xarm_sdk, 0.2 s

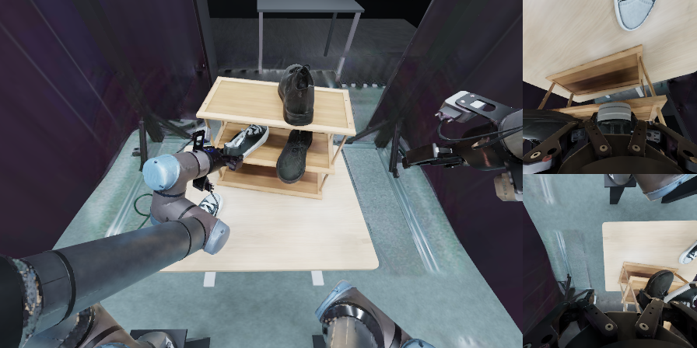R 369 -357 406, 47 2 -88, 0 100 2, 88. L 574 103 219, 71 -43 -55, 51 86 0, 66. Camera 81 10 746, 61 -1 -79, -1 -100 1
right.set_servo_cartesian([368.8, -356.7, 406.5, 178.4, 28.2, 179.3])
right.set_gripper_position(850)
left.set_servo_cartesian([573.8, 102.9, 219.0, -179.7, 56.5, 149.2])
left.set_gripper_position(637)

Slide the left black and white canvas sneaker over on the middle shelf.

left.set_servo_cartesian([572.8, 103.7, 225.0, -179.7, 56.5, 149.8])
left.set_gripper_position(252)
